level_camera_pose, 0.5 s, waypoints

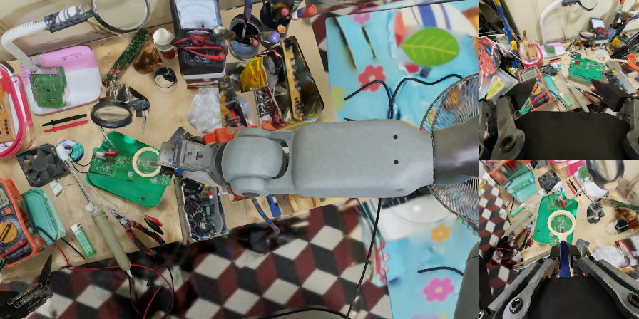R -139 921 120, -53 84 10, 17 -1 98, 14. L -381 813 -48, 4 60 80, 100 0 -5, 101. Camera 1059, 0 99 14, 100 0 0
R465730280447584510517499598014 L405703238504560580600500495101

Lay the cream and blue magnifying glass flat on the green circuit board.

R462732280446584508515500599000
